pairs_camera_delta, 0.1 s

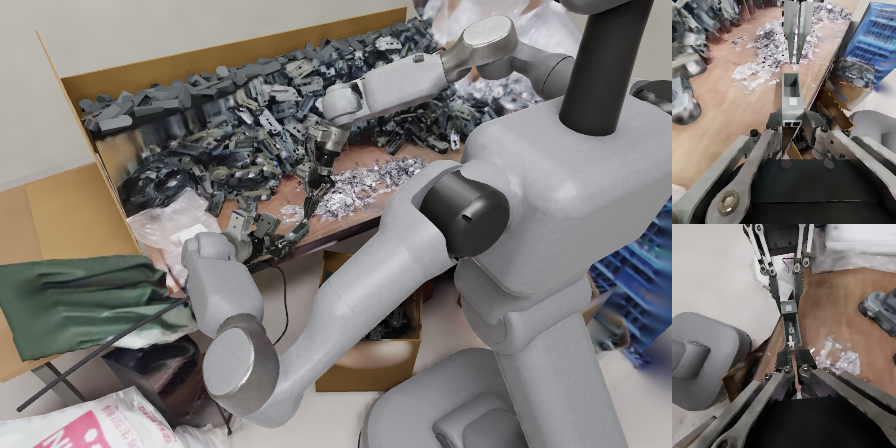R -76 -19 1142, -30 90 31, -83 -41 39, 8. L -119 42 1123, 46 -8 88, 83 40 -39, 25. Camera 853, 0 -70 -71

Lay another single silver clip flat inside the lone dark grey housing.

R: position x=-8 y=+0 z=-5 rotation rx=-1.2 ry=-1.3 rz=-0.3 grip=-5 | L: position x=+0 y=+0 z=+0 grip=-8
